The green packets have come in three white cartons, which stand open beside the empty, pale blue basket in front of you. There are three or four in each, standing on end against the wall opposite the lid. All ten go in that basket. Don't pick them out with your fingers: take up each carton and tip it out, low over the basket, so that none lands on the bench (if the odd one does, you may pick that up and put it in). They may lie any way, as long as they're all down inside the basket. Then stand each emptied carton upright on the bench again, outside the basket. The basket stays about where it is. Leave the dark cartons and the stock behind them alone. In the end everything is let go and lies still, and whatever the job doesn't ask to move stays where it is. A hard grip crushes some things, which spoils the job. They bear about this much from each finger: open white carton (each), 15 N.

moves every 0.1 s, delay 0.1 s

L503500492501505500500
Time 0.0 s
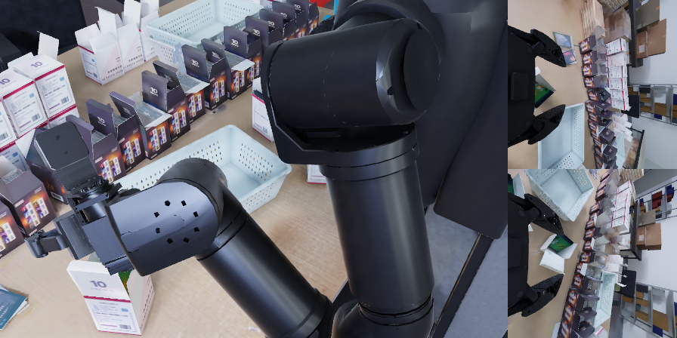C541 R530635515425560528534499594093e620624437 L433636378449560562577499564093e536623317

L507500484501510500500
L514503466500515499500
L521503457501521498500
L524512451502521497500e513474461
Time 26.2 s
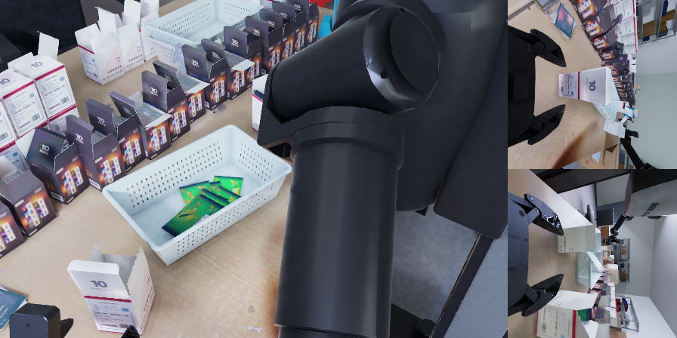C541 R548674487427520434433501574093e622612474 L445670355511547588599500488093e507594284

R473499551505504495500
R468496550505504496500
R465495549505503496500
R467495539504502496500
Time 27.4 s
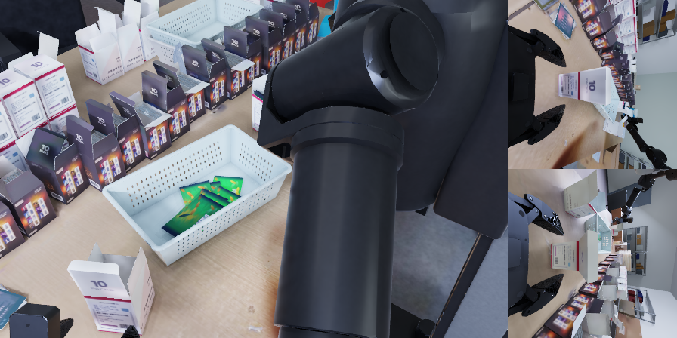C541 R528672516426534442438500579093e595607490 L445670355511547588599500488093e507594284

Re506500500
Re506500500
Re506500500
Re506500500
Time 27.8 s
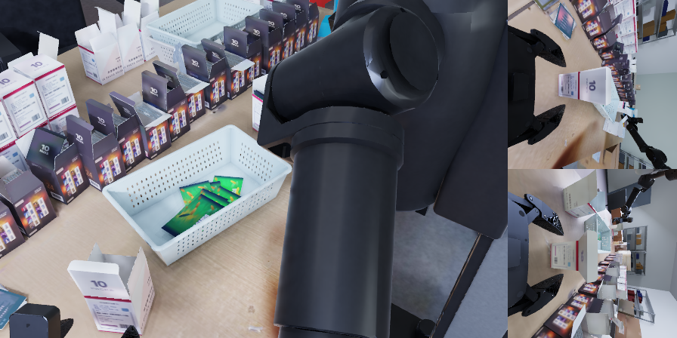C541 R528672516426534442438500579093e594607490 L445670355511547588599500488093e507594284

Re506500500
R495503497e490499501
R491507496500499500500e479498501
R487510490
R483511486
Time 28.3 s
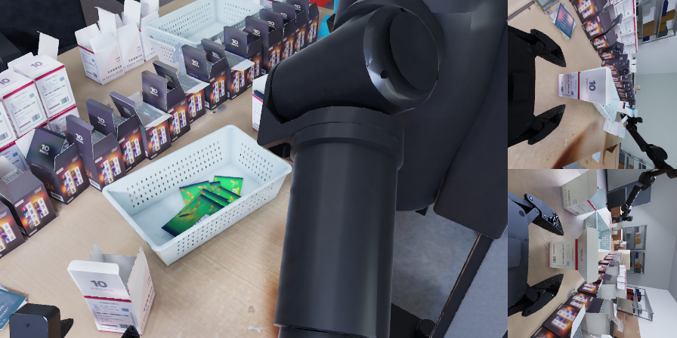C541 R526674515425534442439500579093e590607490 L445670355511547588599500488093e507594284

R482509485
R483507486
R488505490e517508493
R492503493e520507495
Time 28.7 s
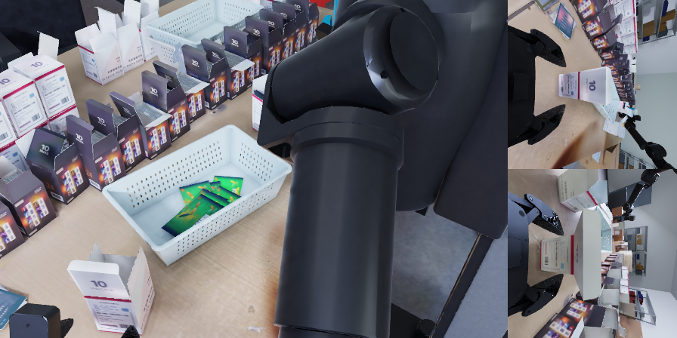C541 R519679508428535440436501577093e587609488 L445670355511547588599500488093e507594284

R496497501500502502495
R498498500500501501495
R499500499500500500493
R501500499500499500493
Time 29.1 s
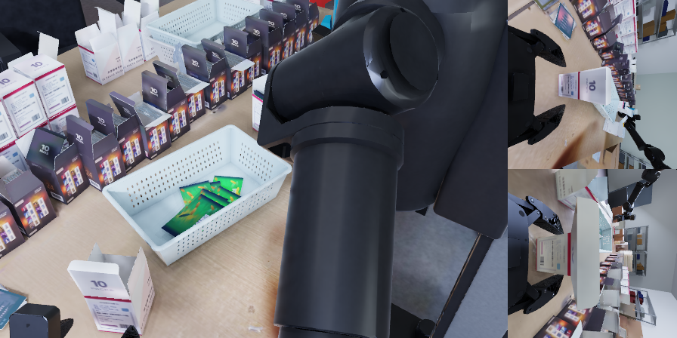C541 R518678509426534442438500578088e591610487 L445670355511547588599500488093e507594284

R500500500500500500493
R498499500500500500493
R500500499500500500493
R500501499500500500493
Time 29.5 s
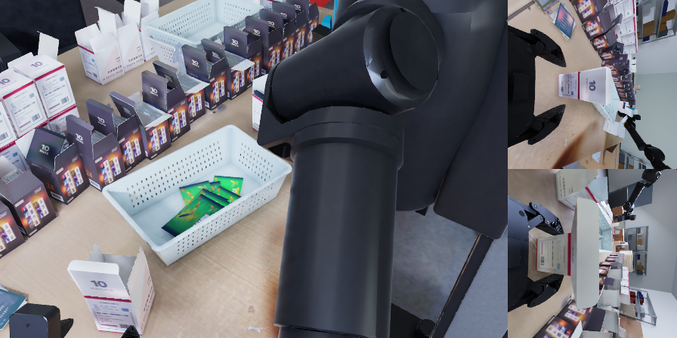C541 R517678509426534442438500578081e591610487 L445670355511547588599500488093e507594284

R500501499500500500493
R500500500500500500493
R500500500500500500495
R500500499500500500495
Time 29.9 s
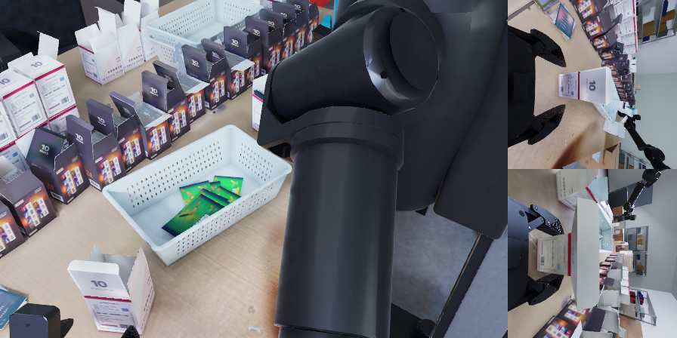C541 R518678509426534442438500578079e592610487 L445670355511547588599500488093e507594284

R500500499500500500506
Re496499501
Re494499501
Re494499501
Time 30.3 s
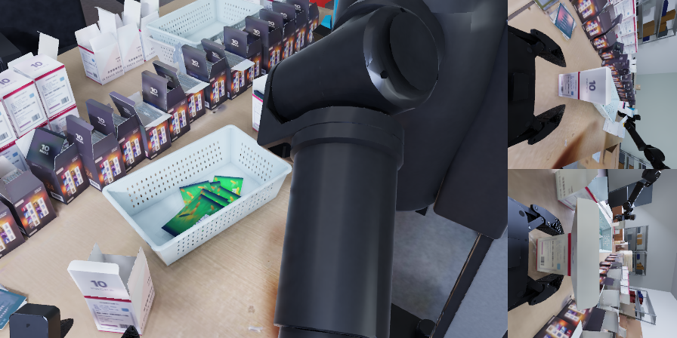C541 R518678509426534442438500578079e593610487 L445670355511547588599500488093e507594284

Re493499501
Re493499500
Re493500500
Re493500500
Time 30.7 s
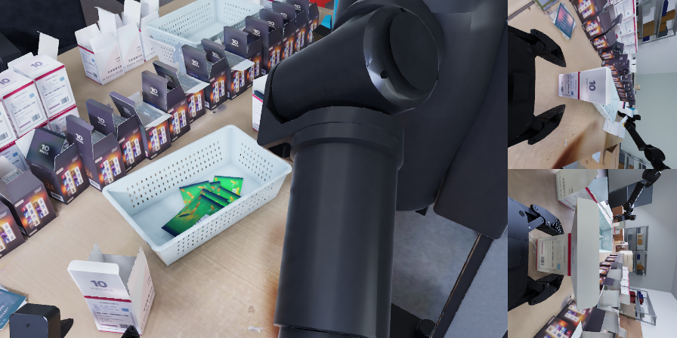C541 R518678509426534442438499578079e593610488 L445670355511547588599500488093e507594284

Re493500500
Re494500500
R499493500501498501500e507499502
R498486500502497502500e517497503
R493478499507493505500
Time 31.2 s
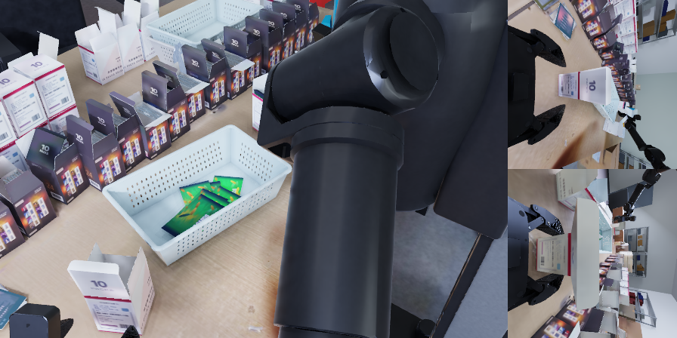C541 R517675509427534441437497577079e595609488 L445670355511547588599500488093e507594284

R490475495512490507500
R480472491518488510500
R476472487522486512500
R473475481523487512500
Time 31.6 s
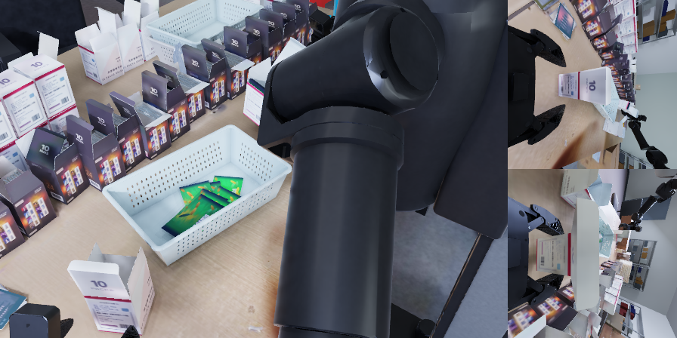C541 R512666507431539439428476565079e600606491 L445670355511547588599500488093e507594284

R471476480524489512500
R472479475524489512500
R472481472524489512500
R472482471525490513500
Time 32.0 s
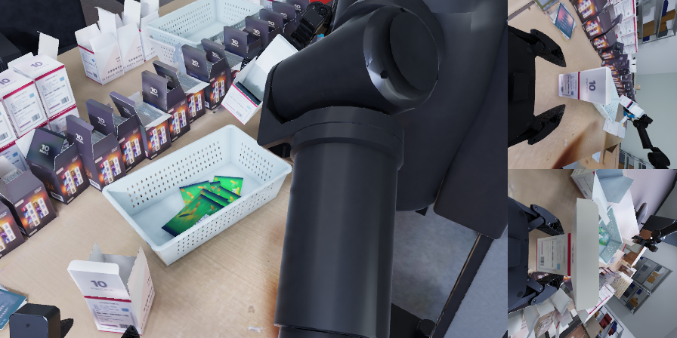C541 R498657498433550445427441535079e605604493 L445670355511547588599500488093e507594284

R472482471525491513500e509505493
R480487476518493509500e505508492
R485489482511496507500
R493495492505498503500
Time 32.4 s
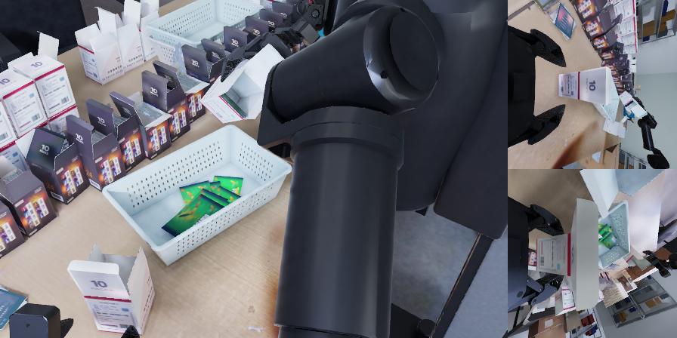C541 R490653489431555453433426511079e607604491 L445670355511547588599500488093e507594284

R498497496
hold
hold
R494497493505498503500
R488495486511496506500
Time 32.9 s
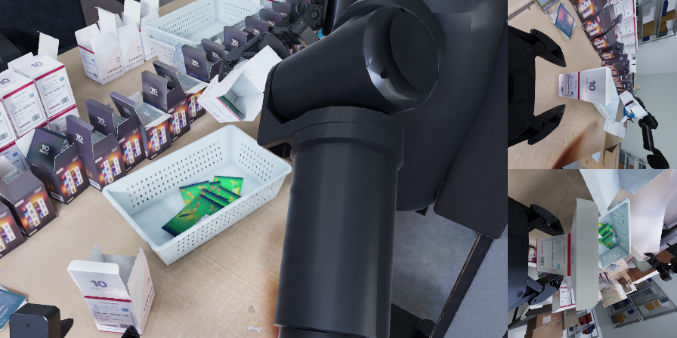C541 R488652488431556455435424505079e607605490 L445670355511547588599500488093e507594284

R481491474519493510500
R478491467524491512500
R479489462525489513500
R481491463526489513500
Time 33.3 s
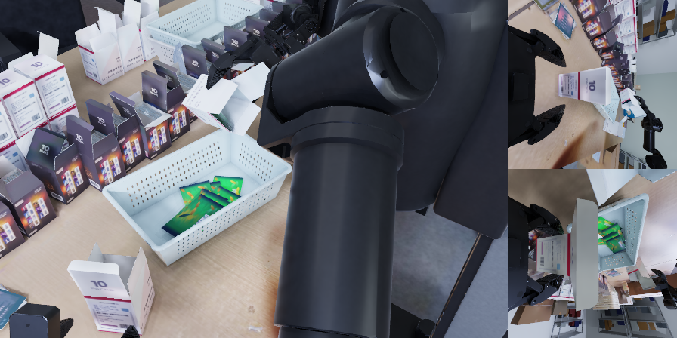C541 R480649477427559466448419471079e607608487 L445670355511547588599500488093e507594284

R485494463526488512500
R489496462526487511500
R493497465526486511500
R495498465526485511500
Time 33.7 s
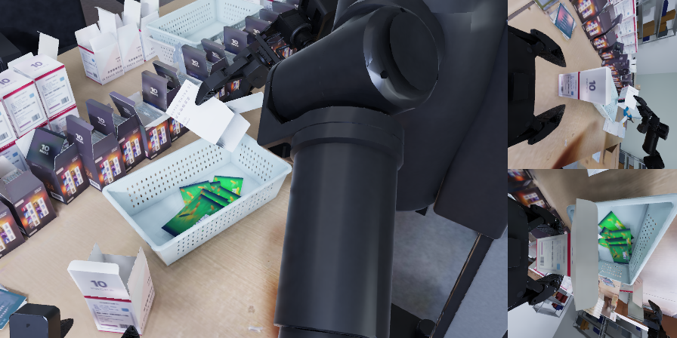C541 R475648464422558476470432433079e607611484 L445670355511547588599500488093e507594284

R499501469526485510500
R503502470526484510500
R508500476524486512500
R510496480521488514500
